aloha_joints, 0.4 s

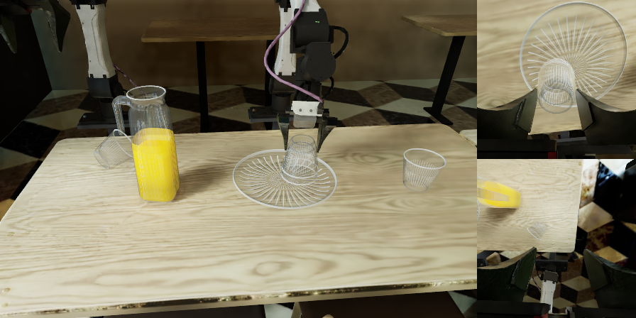R joints -11 86 111 -86 -6 -9, 282 -316 316, 48 1 -88, -1 -100 -1, 87. L joints -3 98 72 -41 3 7, 363 247 93, 38 -7 -92, -18 -98 0, 70. Camera 1065 38 500, -85 7 -53, 9 100 0
[-0.045, 1.718, 1.250, -0.714, 0.052, 0.126, 0.80, -0.199, 1.506, 1.940, -1.508, -0.100, -0.164, 1.00]

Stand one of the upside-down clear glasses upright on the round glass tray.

[-0.046, 1.705, 1.304, -0.800, 0.051, 0.125, 0.33, -0.199, 1.506, 1.940, -1.508, -0.100, -0.164, 1.00]
